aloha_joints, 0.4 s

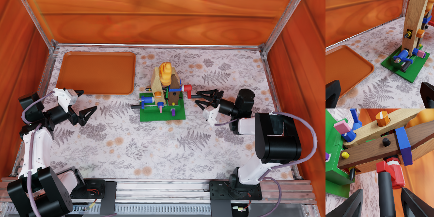R joints 0 96 28 52 -65 -85, 345 -164 147, 44 89 -12, 34 -4 94, 45. L joints 25 61 34 -14 68 40, 286 268 211, 65 -72 -25, -74 -67 0, 86. Camera -146 5 957, 48 -2 -88, 0 -100 3
[0.441, 1.058, 0.585, -0.247, 1.192, 0.691, 0.94, -0.007, 1.676, 0.494, 0.912, -1.131, -1.490, 0.49]

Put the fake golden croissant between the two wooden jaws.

[0.441, 1.058, 0.585, -0.247, 1.192, 0.691, 0.95, -0.007, 1.672, 0.493, 0.950, -1.132, -1.488, 0.50]
